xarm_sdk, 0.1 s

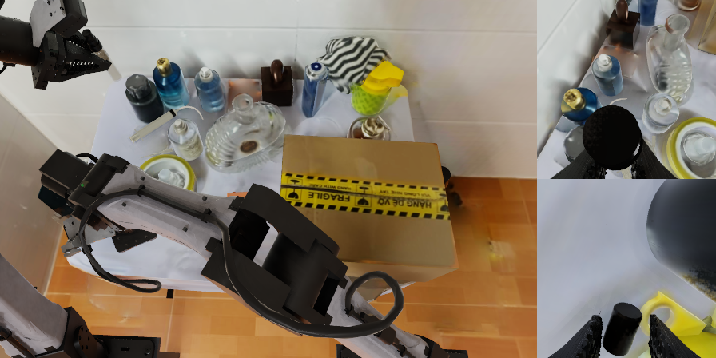R 227 217 20, 14 20 -97, 86 45 22, 32. L 420 236 233, 32 -70 -63, -93 -37 -7, 17. Camera 15 -42 678, 43 3 -90, 4 -100 -1
right.set_servo_cartesian([227.0, 217.4, 19.7, 167.1, -6.2, 119.0])
right.set_gripper_position(288)
left.set_servo_cartesian([419.6, 236.4, 233.4, -174.0, -50.4, -73.1])
left.set_gripper_position(153)

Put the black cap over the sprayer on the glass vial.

right.set_servo_cartesian([227.1, 214.7, 16.9, 167.6, -6.1, 118.8])
right.set_gripper_position(282)
left.set_servo_cartesian([419.6, 236.5, 233.3, -174.0, -50.3, -73.1])
left.set_gripper_position(25)
